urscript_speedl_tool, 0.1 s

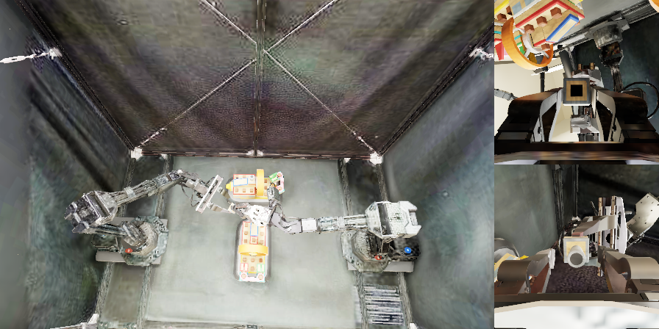R -39 987 302, -84 35 42, -39 -92 -1, 52. L -62 994 312, 84 35 -42, 51 -25 82, 31. Camera 1228, 0 90 44, 100 0 0

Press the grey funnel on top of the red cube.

speedl(in_tool([0.002, 0.002, 0.028, 0.00, 0.00, 0.00]), a=5) # right
rq_move(0) # right
speedl(in_tool([0.000, 0.000, 0.000, 0.00, 0.00, 0.00]), a=5) # left
rq_move(255) # left
